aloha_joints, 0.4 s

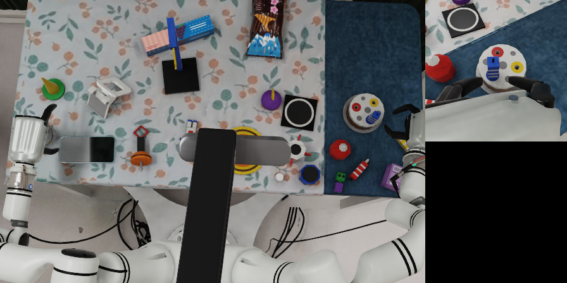R joints 31 -58 -6 -92 -43 55 31, 420 -473 113, 38 59 -71, 85 -52 3, 34, tips -4 74 130, -2 129 136, -12 91 82, -30 90 78, -49 95 76. L joints -8 -67 0 -90 86 83 9, 350 408 132, 44 -40 -80, 88 1 48, 105, tips 14 36 132, 14 156 141, 22 87 83, 39 88 76, 57 95 71. Camera 70 -19 1449, 20 1 -98, 5 -100 0
[-0.134, -1.172, 0.008, -1.564, 1.495, 1.440, 0.152, 1.00, 0.014, 0.036, 0.132, 0.014, 0.156, 0.141, 0.022, 0.087, 0.083, 0.039, 0.088, 0.076, 0.057, 0.095, 0.071, 0.539, -1.012, -0.105, -1.606, -0.753, 0.962, 0.541, 0.32, -0.004, 0.074, 0.130, -0.002, 0.129, 0.136, -0.012, 0.091, 0.082, -0.030, 0.090, 0.078, -0.049, 0.095, 0.076]

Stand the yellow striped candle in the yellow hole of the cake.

[-0.134, -1.172, 0.008, -1.564, 1.495, 1.440, 0.152, 1.00, 0.014, 0.036, 0.132, 0.014, 0.156, 0.141, 0.022, 0.087, 0.083, 0.039, 0.088, 0.076, 0.057, 0.095, 0.071, 0.885, -1.056, -0.179, -1.776, 0.034, 1.122, -0.105, 0.32, -0.004, 0.074, 0.130, -0.002, 0.129, 0.136, -0.012, 0.091, 0.082, -0.030, 0.090, 0.078, -0.049, 0.095, 0.076]
